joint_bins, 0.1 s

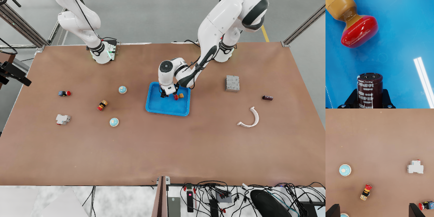R joints 2 -4 -3 -90 -1 94 4, 563 -545 521, 14 -2 -99, -8 -100 0, 88. L joints -35 35 -19 -108 14 141 -130, 385 31 49, -3 -1 -100, 94 -35 -3, 32. Camera 816 24 948, -33 -1 -94, 0 100 -1

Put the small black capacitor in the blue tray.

128 128 128 128 128 128 128 255 128 129 128 128 129 130 128 0
